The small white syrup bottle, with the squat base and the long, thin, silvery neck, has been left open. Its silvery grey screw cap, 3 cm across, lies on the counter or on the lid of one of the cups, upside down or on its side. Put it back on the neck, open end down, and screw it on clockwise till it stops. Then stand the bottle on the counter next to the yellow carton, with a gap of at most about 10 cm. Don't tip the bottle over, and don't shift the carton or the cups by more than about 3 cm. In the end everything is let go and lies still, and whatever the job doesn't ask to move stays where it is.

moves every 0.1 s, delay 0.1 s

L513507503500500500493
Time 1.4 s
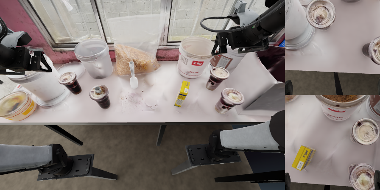C553 R572568349496587550600500508098 L398574336499591543600498507098

L526514505500500500493
L535518507500500501495
L535515507502497502492
L532510509504495502492
L530510509505494502500
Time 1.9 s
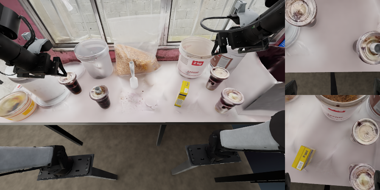C553 R572568349496587550600500508098 L413582338502593538600497501084

L530511510505493502492
L531513510505493502492
L530512511505493502500
L530515512504493501493
L528517513504493501494
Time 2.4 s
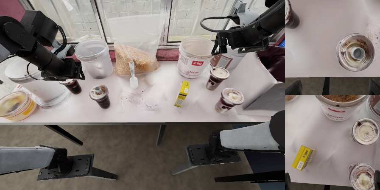C553 R572568349496587550600500508098 L426588340501592539600498502075

L526520513502494502500
L518515511502494502500
L512514510503495502500
L507515508503495501500
L506517506502496502500
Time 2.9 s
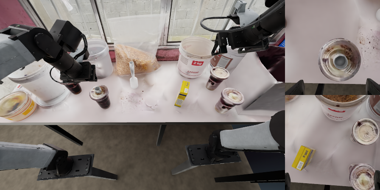C553 R572568349496587550600500508098 L436595343500592539600498505071

L505515506502497502500
L505512506502498502500
L503510505502498502500
L503509505502498502500
L503510504
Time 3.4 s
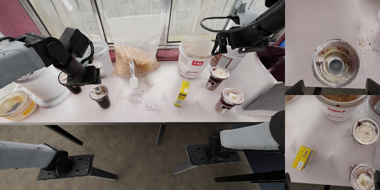C553 R572568349496587550600500508098 L439600343499592539600498506071

L503511504
L502509503
L501506503
L500503502
L499503502
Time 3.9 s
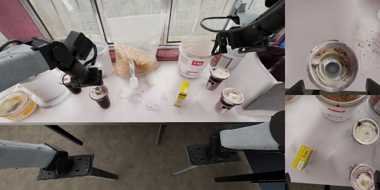C553 R572568349496587550600500508098 L440602344499592540600498507071

L498503501
L498503501
L499502501
hold
hold
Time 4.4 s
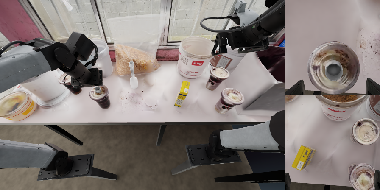C553 R572568349496587550600500508098 L440603344497591541600500508071

hold
hold
L500509501
L500517502
L500520502
L500516504
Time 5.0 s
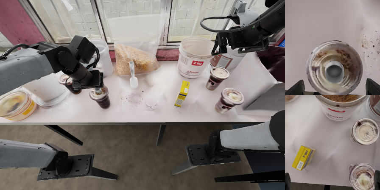C553 R572568349496587550600500508098 L439607344496592540600501508071

L501511506
L501509506
L500508505
L500508505
L500508504
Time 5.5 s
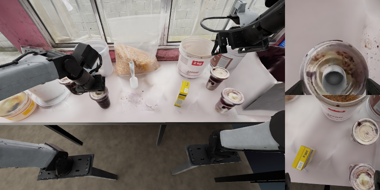C553 R572568349496587550600500508098 L440612344496592540600501508071

L499508504
L499506503
L499503503
L500500503
L499499503
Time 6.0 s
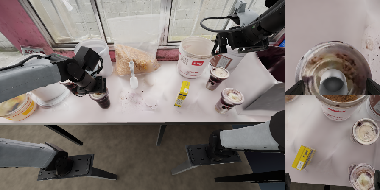C553 R572568349496587550600500508098 L440615345496591540600500508071

L499500502
hold
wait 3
L500499500500501500460
L500499500500501500460
L500499500500500499460
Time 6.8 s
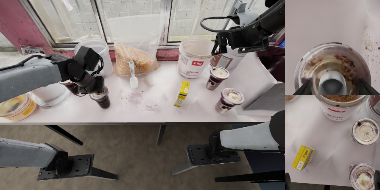C553 R572568349496587550600500508098 L440615345497591541600500507043

L500499500500500499468
L500499500500500499474
L500499500500500499474
L501499500500500499474
R487505500505496504500 L502488500501500495490
R475511499511491508500 L503477500501499490490
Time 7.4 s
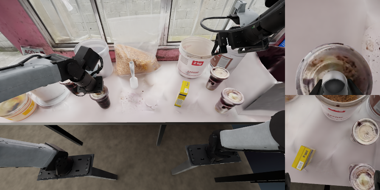C553 R572568349496587550600500508098 L440615346496591541600500508027

R463512499516486512494 L508471500503498483490
R456502501523484514494 L514465499505498478490
R453495507526483515493 L522468495505499474490
R452495509526482516500 L528472496505498471490
R452496510525481516494 L532477498505498470490
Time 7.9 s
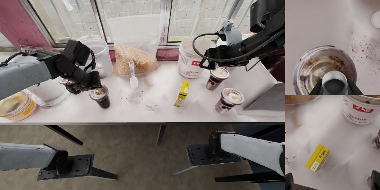C553 R560579345478579557597510524091 L442608346512589543598482510027

R453495510525481517500 L535482499505498469490
R452493509524481517495 L536485499504499469490
R452491508524480518500 L536484501504499468490
R452489507524480518495 L537481503505500467490
R452489505524479518500 L537479503506500466490
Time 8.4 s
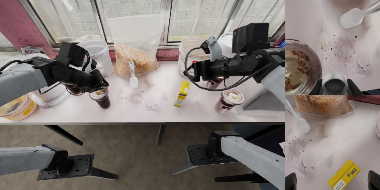C553 R545588346453562563586519547083 L452606345538580545587452512027

R452487503524478517494 L538477503506501466490
R452486503524478517500 L538475504506502466490
R452485502524477517495 L539473504507504466490
R453485501523477517500 L539472504507505466490
R453486501522476517495 L539472502506506466490
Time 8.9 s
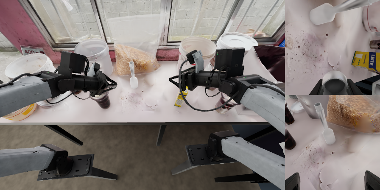C553 R527595345427539556566521572075 L464606346565560547563423512027

R454488500521476516500 L540471502506507466490
R454487498522475516500 L540473502505508467490
R454486496522475516500 L541475500505510467490
R468480496519481513500 L532475498505509475490
R471478495518483512500 L529473497506509477490
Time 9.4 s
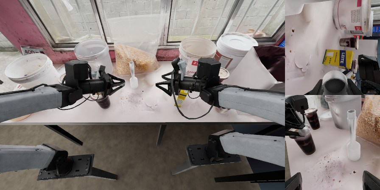C553 R513601346411523540544519588072 L473605347581538545537408510027

R473478494518484512500 L527471497506509478490
R471486493515483510500 L527478495505510479490
R480489494511487508500 L521483493503508484490
R484484494511488507500 L518482492504508485490
R485481495510489507500 L517479492505508486490
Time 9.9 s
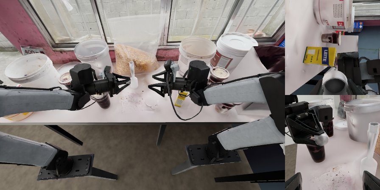C553 R504601346404511527528511595072 L480602349589520541519402507027

R483485496509489506500 L516484492504508488490
R484485498508490506500 L515487491503507490490
R485483499508491506500 L514487490503507490490
R486483499507491505500 L514489490503507491490
R486484499507491505500 L513491490502507491490
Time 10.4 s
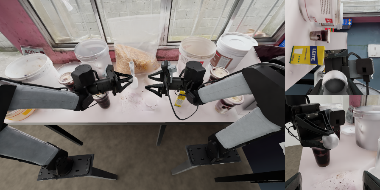C553 R500601345402506519519506598072 L483599349592509538508400504027

R487486499506492505500 L512491490502506492490
R490488498505494504500 L510491490502506494490
R493488498504495503500 L508491490502505495490
R495487498504496503500 L507493491502504496490
R495488499503497503500 L507495491502504497490
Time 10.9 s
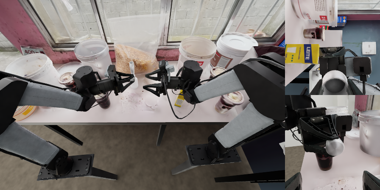C553 R497600345401503514514504599072 L485598349593504536503400504027

R496488499503497503500 L507497491501504498490
R496489499503497502500 L505498493501503499490
R496491500502497502500 L503498496
R497495500 L501499498
hold
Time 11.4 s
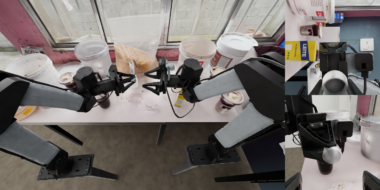C553 R496597345401500512512501599072 L486597347594501533501400502027

hold
hold
hold
R492500502
R484499503500499500500
R482499504
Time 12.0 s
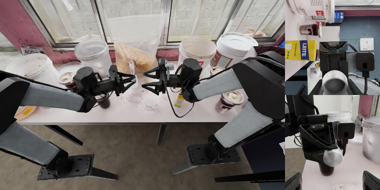C553 R495597344400500509509501600072 L486597347594501533501400502027

R484500506
R489501508499504500500
R490501510499505500500
R491501510499505500500
R492500511500505500500
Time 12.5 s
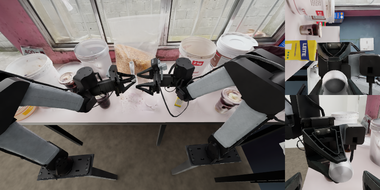C553 R488597343400500504504501600072 L486597347594501533501400502027

R492500510500505500500
R492500510500505500500
R494500509500505500500
R497501509500506500500
R499501509500506500500
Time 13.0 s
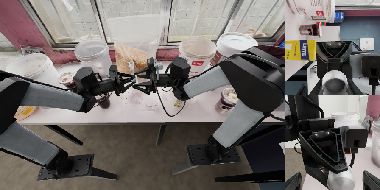C553 R485597344400500504504501600072 L486597347594501533501400502027

R500501509500506500500
R501501509500505500500
R501500508500505500500
R501500507500504500500
R501500505500503500500
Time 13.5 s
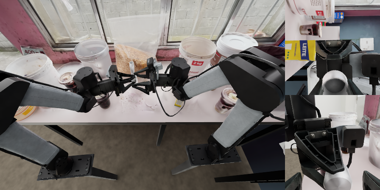C553 R485597345400500507507501600072 L486597347594501533501400502027

R501500503
hold
hold
hold
hold
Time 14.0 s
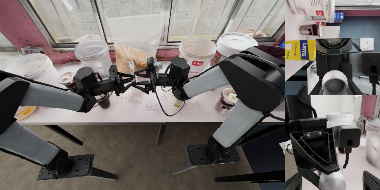C553 R485597346400500509509501600072 L486597347594501533501400502027

R500500500500500500460
R500500500500500500460
R500500500500500500460
R500500500500500500467
R500500499500499500473
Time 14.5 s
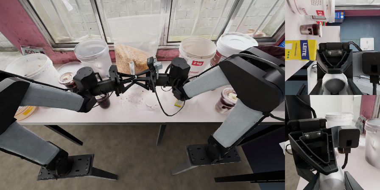C553 R485597346400500510510501600028 L486597346594502533501400502027

R500500499500499500473
R500500499500499500473
L500499500500500500540
L500499500500500500540
L500499500500500500537
L500499500500500499506
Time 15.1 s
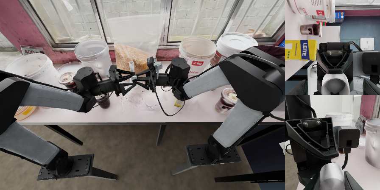C553 R485597346400500510510501600027 L486597346594502533501400502068

hold
hold
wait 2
R508500499501502496490 L491502498501499504500
R516501498502505493490 L483505496502498508500
R518500497503508486490 L483512499504495516505
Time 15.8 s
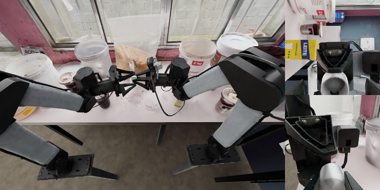C553 R485597346400501510510502599027 L486597346594503533502400502070

R520498496506511482490 L486521503504493521505
R518504497506512477490 L490532507503491526505
R517511500505513473490 L492537512503489528500
R517515503504512471490 L494534514505488529500
R517514501505509469490 L496528514508488528500
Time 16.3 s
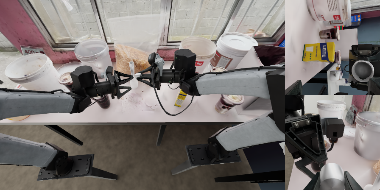C553 R491593346404518521519491598027 L482603345589521540525403497076

R517512498505506469490 L496526514509487528505
R518510496505503468490 L494524516510487528505
R520509493505501468490 L493522517511486527505
R521507491505498468490 L492520518512486527500
R521507490505496468490 L492521518513485527500
